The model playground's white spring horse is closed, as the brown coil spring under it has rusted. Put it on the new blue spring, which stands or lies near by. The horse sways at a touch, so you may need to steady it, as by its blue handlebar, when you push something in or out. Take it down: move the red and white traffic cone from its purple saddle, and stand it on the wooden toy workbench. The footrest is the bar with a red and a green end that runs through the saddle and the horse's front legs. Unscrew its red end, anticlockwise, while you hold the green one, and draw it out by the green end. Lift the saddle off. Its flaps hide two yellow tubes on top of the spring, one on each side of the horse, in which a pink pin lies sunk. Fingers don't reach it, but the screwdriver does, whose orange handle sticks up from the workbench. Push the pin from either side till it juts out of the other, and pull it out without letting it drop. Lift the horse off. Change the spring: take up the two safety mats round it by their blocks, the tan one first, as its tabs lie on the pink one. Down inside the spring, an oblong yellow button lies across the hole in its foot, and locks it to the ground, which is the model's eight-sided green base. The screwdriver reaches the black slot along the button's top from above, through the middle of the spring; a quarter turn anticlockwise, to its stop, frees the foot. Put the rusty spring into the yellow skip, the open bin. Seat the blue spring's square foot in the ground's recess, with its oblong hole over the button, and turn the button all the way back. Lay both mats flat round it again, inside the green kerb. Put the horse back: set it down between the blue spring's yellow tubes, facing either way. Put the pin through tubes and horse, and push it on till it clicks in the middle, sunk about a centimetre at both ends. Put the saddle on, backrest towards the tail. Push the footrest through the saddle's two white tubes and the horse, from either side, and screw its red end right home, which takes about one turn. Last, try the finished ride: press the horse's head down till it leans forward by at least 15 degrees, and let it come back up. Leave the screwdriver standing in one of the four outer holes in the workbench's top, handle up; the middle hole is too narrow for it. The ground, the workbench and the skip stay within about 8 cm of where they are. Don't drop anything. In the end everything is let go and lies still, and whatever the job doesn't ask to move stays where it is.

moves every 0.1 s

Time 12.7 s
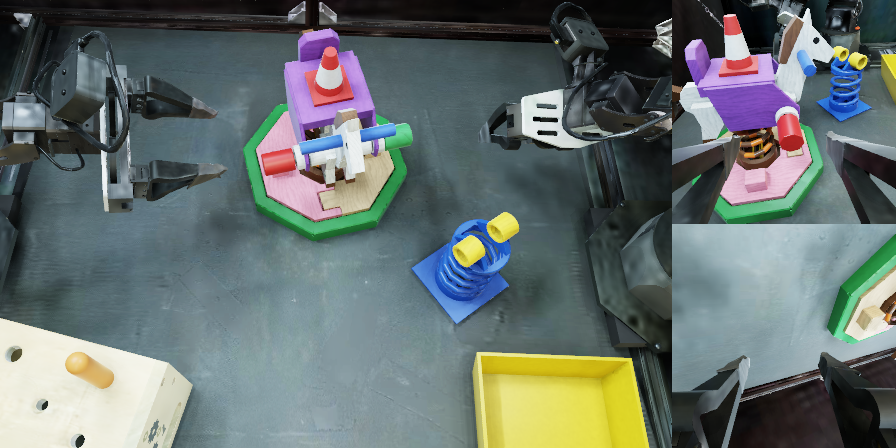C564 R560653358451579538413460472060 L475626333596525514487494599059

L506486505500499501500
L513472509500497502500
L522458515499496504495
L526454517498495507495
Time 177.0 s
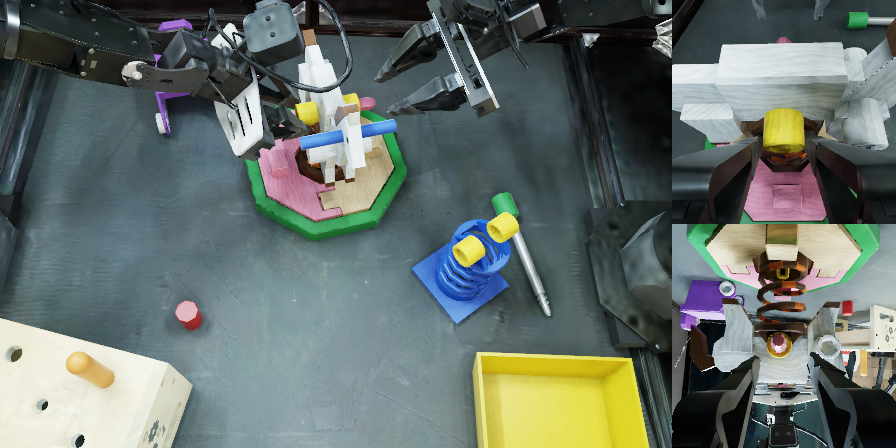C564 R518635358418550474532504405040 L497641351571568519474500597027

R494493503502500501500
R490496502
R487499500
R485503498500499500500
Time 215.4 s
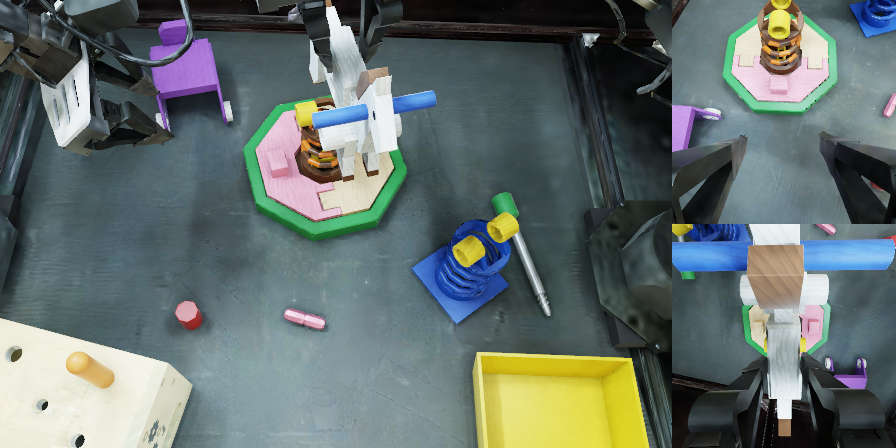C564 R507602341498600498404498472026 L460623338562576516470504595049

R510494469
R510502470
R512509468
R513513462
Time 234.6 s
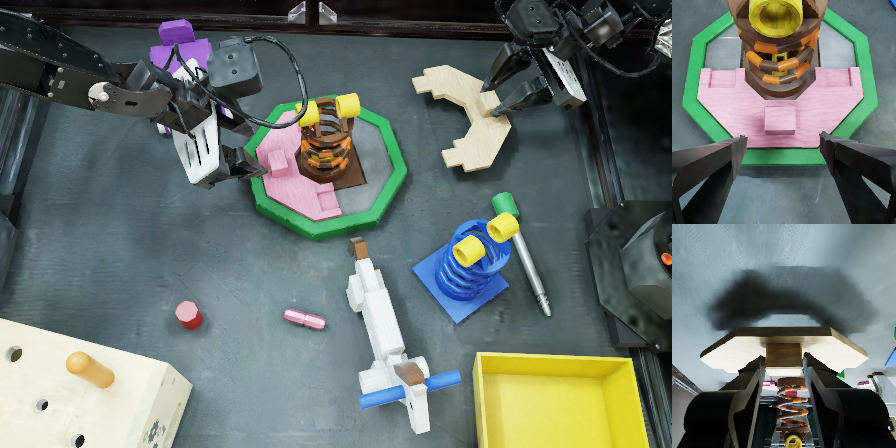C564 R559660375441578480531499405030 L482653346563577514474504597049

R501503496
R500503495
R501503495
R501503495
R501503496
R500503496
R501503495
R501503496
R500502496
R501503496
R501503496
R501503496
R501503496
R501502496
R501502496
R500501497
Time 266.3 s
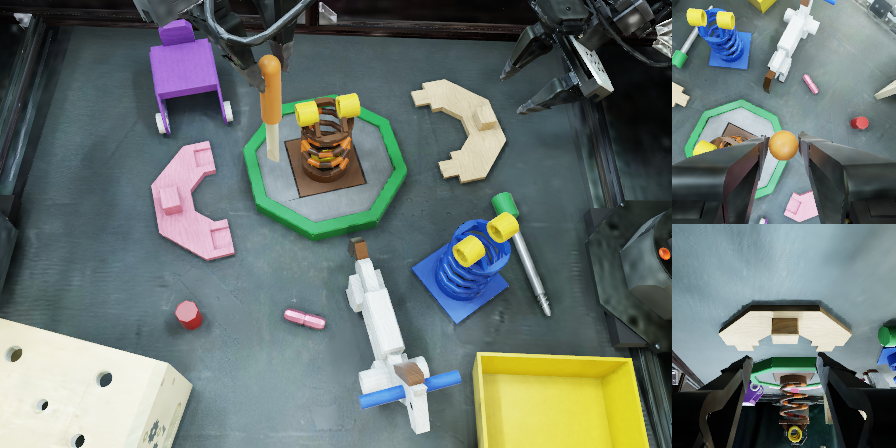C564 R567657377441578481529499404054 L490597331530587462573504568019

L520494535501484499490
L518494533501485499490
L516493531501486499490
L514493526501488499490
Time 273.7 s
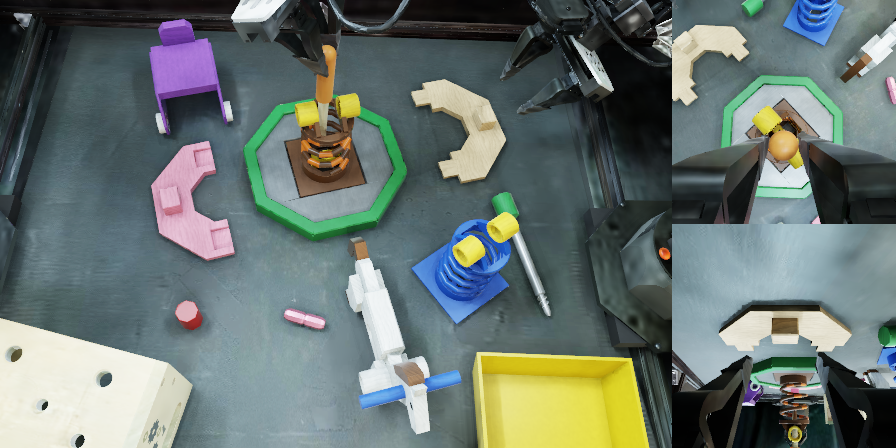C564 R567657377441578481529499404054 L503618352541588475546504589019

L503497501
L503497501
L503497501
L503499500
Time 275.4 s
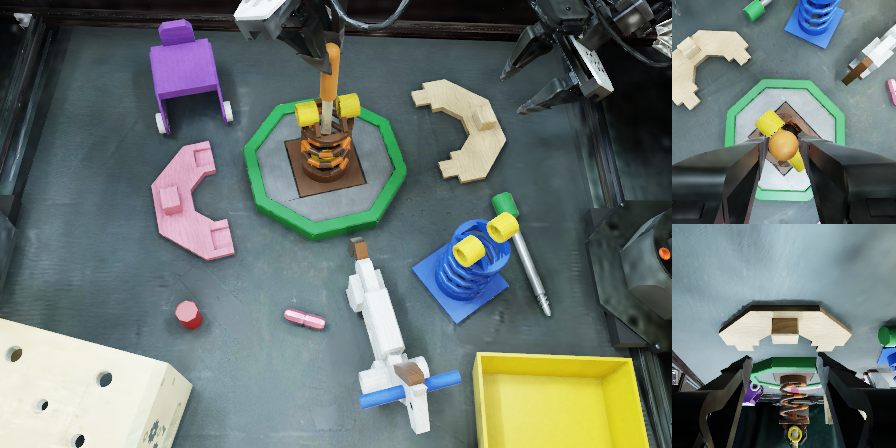C564 R567657377441578481529499404054 L504618352542587475547503588019

L496507498
L497506498
L497506498
L497506499
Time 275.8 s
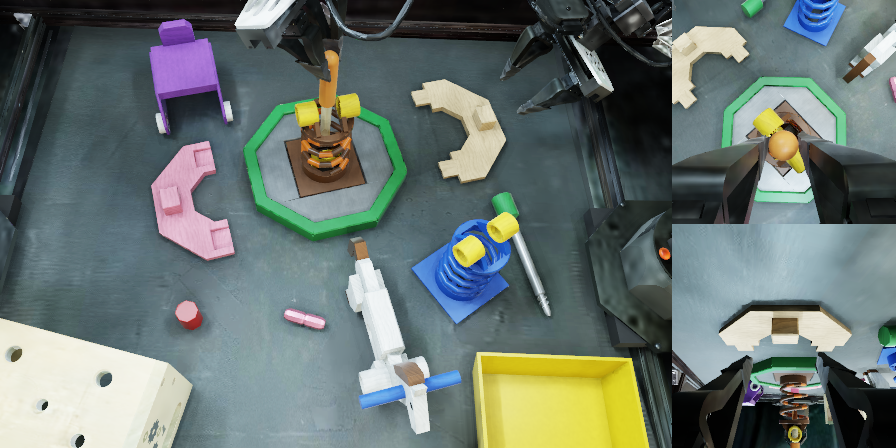C564 R567657377441578481529499404054 L503620352541587475547503588019

L497507498
L497505498
L497507498
L497506498
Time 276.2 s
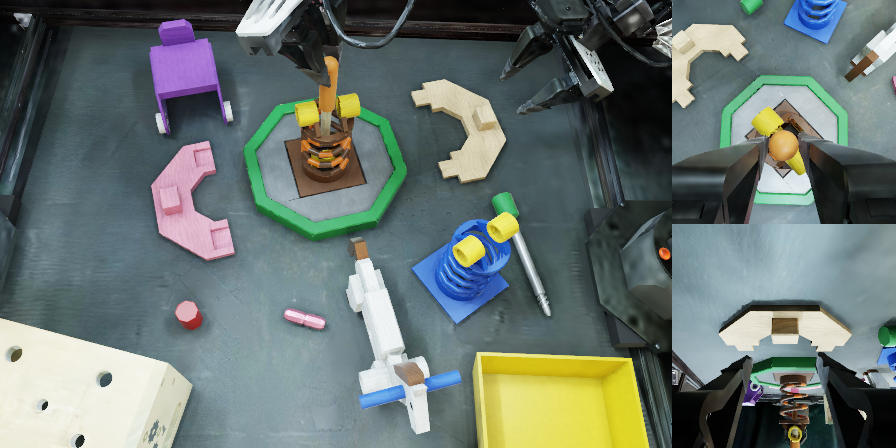C564 R567657377441578481529499404054 L503622352542587475547503588019

L497505498
L497506498
L497508498
L497506498
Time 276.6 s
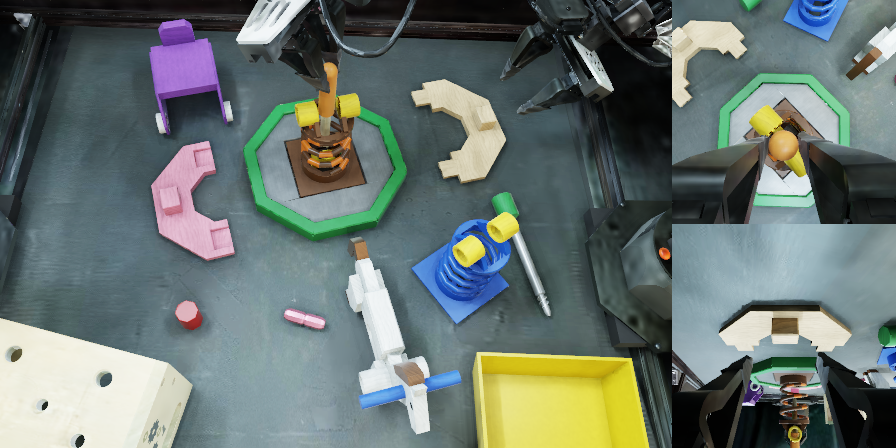C564 R567657377441578481529499404054 L503625352542587475547503588019

L497506498
L497507498
L497509498
L497506498
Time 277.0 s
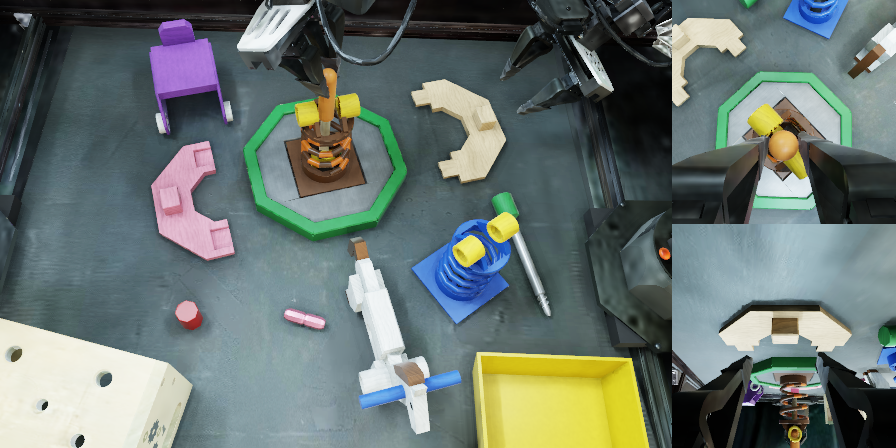C564 R567657377441578481529499404054 L503627352542587475547503588019

L498506498
L498507499
L497508498
L496510498
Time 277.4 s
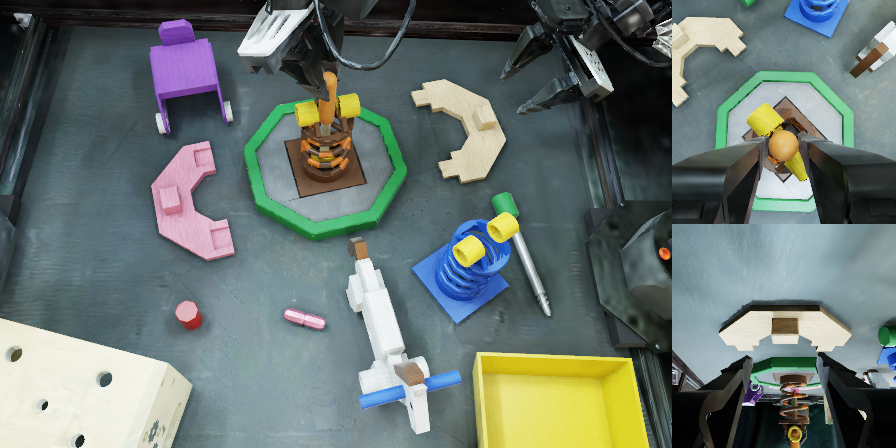C564 R567657377441578481529499404054 L503629352542587475547503588019

L496511498
L497509498
L497506499
L497505498
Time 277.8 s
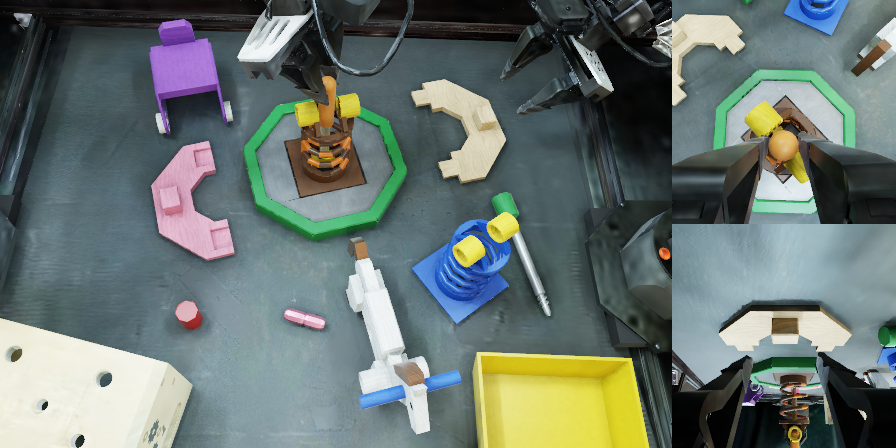C564 R567657377441578481529499404054 L503630352542587475547502588019

L498502499
L499499499
L501497500
L501496501
hold
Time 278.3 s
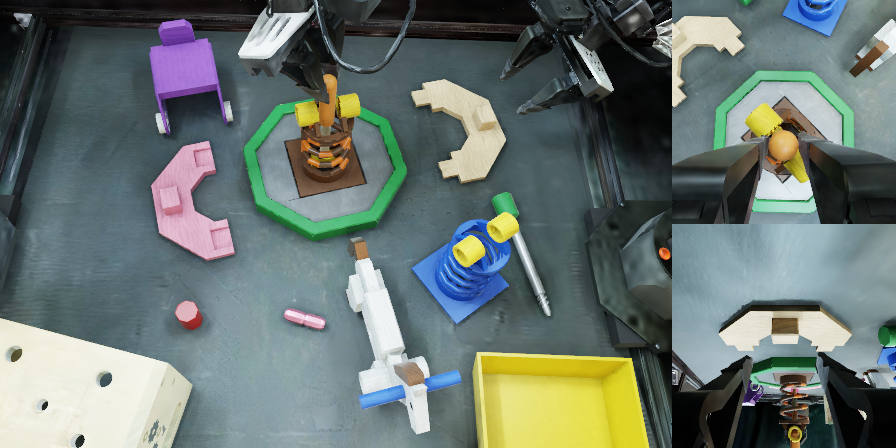C564 R567657377441578481529499404054 L503629352542587475547503588019

hold
hold
hold
hold
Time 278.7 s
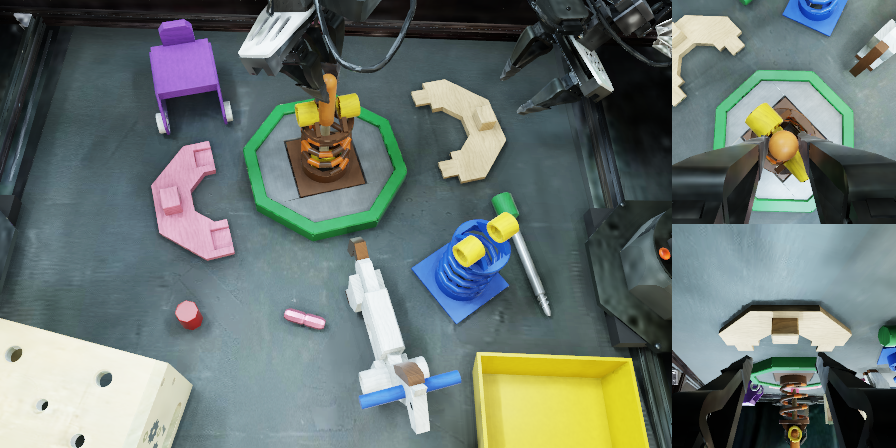C564 R567657377441578481529499404054 L503629352542587475547503588019

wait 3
L499503499
L497505498
L496506498499500501490
L496506497
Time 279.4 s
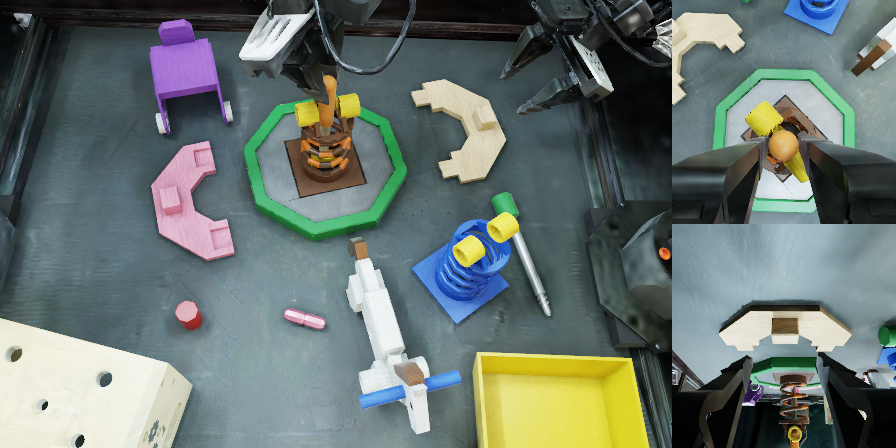C564 R567657377441578481529499404054 L503630352542587475546503589019

L497506497
L497506498
L497507498
L497508498
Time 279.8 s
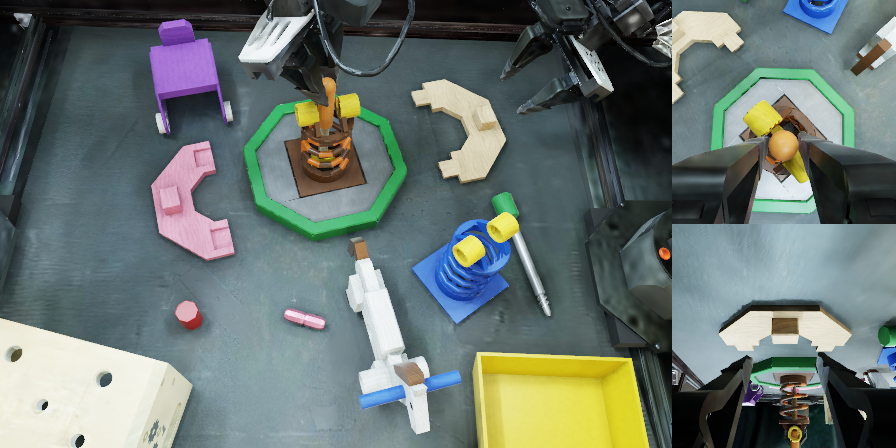C564 R567657377441578481529499404054 L503631352542587475546504589019

L497508498
L498509498
L497511498
L500500500500500500490
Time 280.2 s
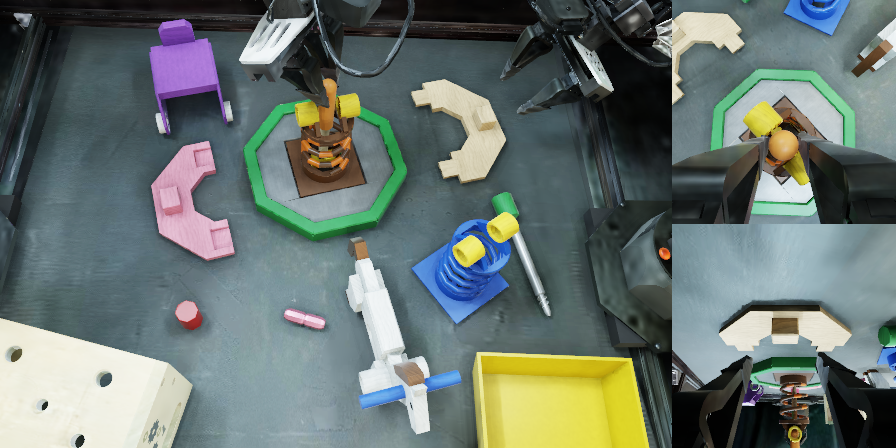C564 R567657377441578481529499404054 L503631352542587475546504589019

L500500500
hold
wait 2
L500498498
L501495498500501499490
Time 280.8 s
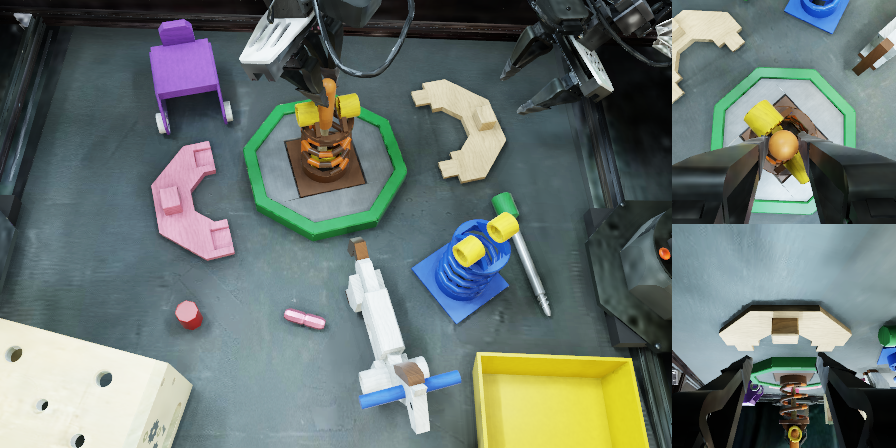C564 R567657377441578481529499404054 L503631352542587475546504589019

L501491499
L501491499
L499495497
L498499497
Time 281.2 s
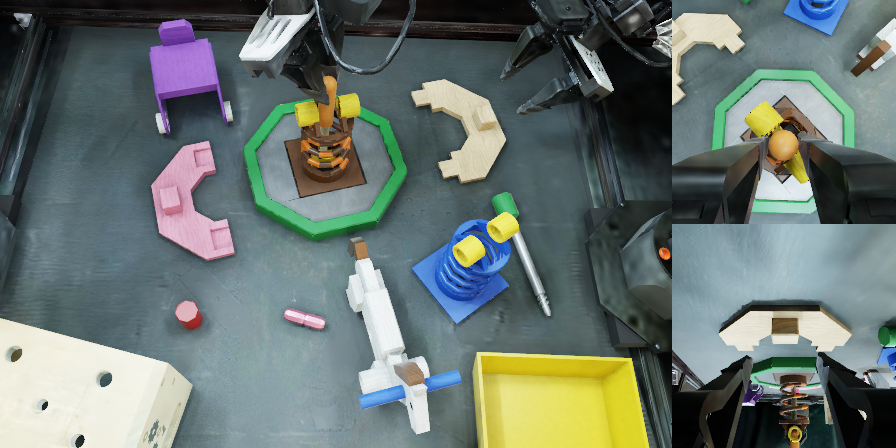C564 R567657377441578481529499404054 L503630352542587475546503589019

L497503496499500500490
L496503496
L497502496
L497501497
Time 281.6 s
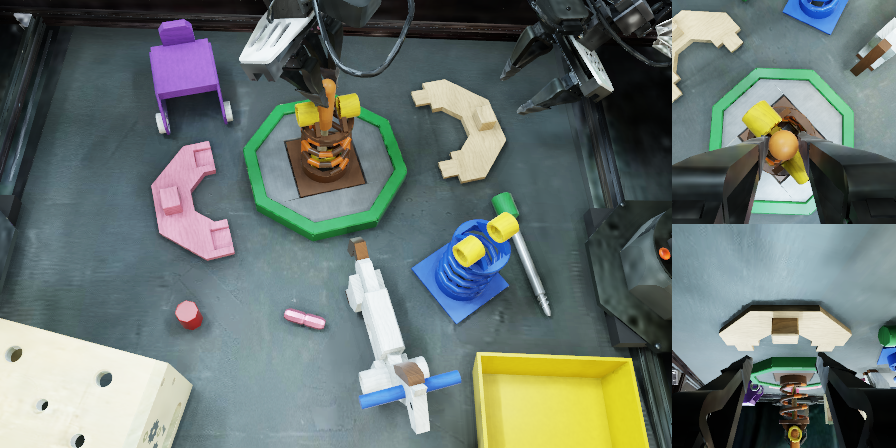C564 R567657377441578481529499404054 L503631352542587474546504589019

L498503496500501500490
L499504493
L500500500500500500490
L500500500
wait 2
L500498500
L500495500
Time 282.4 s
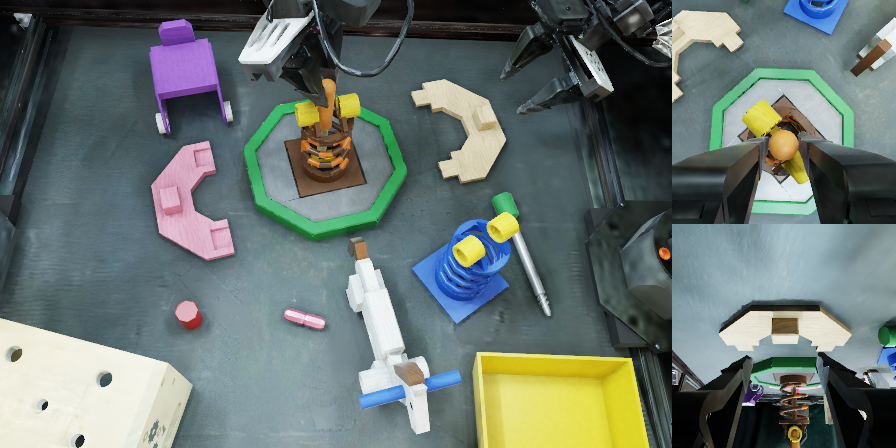C564 R567657377441578481529499404054 L503631352542587475546504589019

L500494499
L500495500500507500490
L500495500500512499490
L500497500500517499490
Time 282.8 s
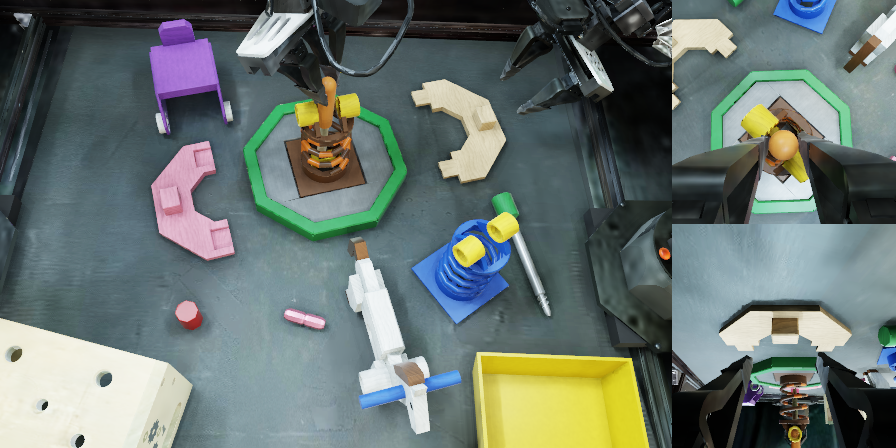C564 R567657377441578481529499404054 L503630351539587471554504584019

L500497502500518499490
L499499502500516499490
L499498501500514499490
L499499501500509499490
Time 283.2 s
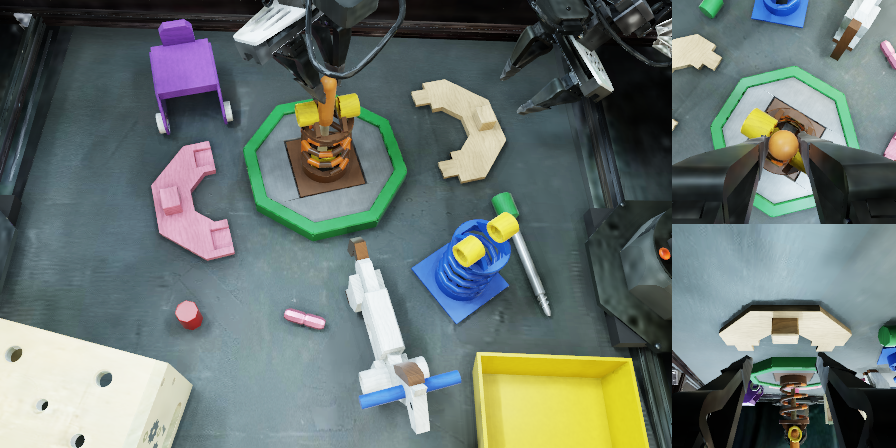C564 R567657377441578481529499404054 L503630352533588465569503572019

L500500500500505499490
L499503500499502500490
L498504500
L497506499498500501490
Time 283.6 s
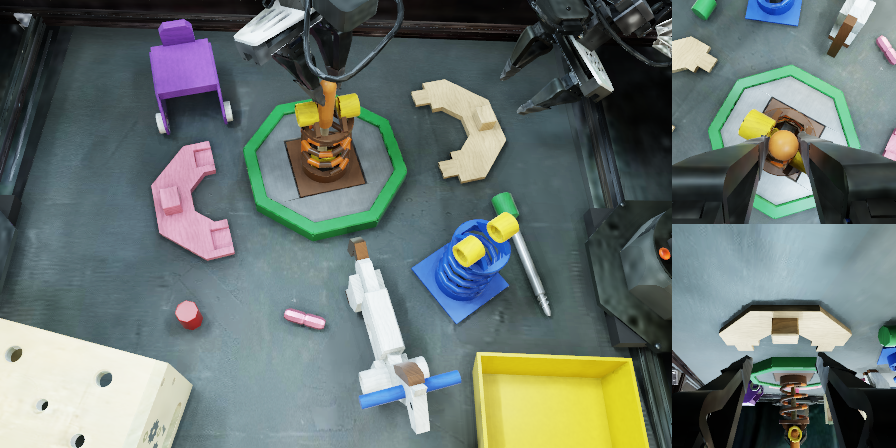C564 R567657377441578481529499404054 L503630352532588464571503570019

L496505499
L496506499
L496506499
L497506499
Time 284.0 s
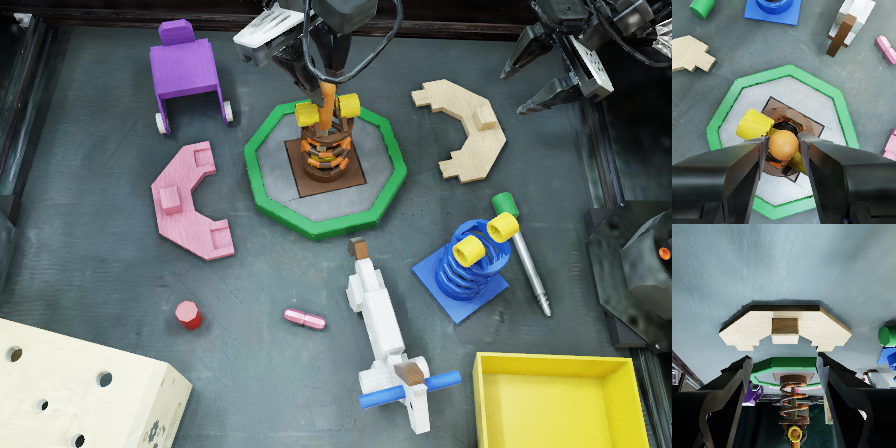C564 R567657377441578481529499404054 L502631352532587463571503570019

L497507500
L500500500500500500490
L500500500
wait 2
L500501500500493500490
L500500500500486500490
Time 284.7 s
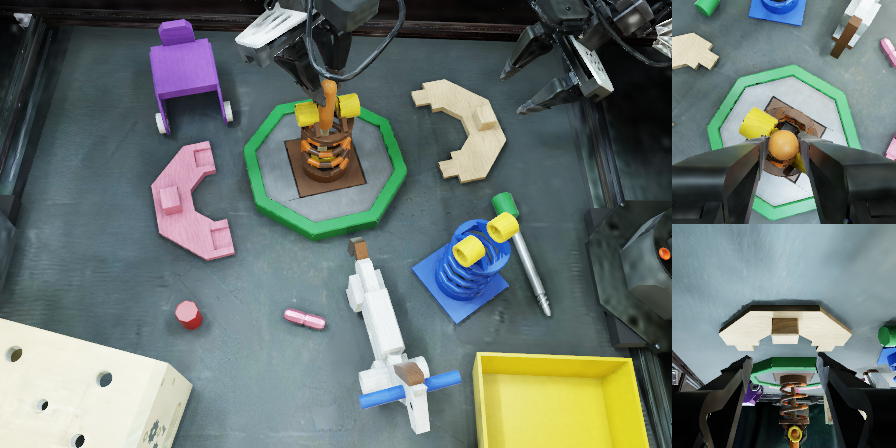C564 R567657377441578481529499404054 L503631352534587465567504574019

L499500499500482500490
L498500499501482500490
L497500498501482500490
L497499498501482500490
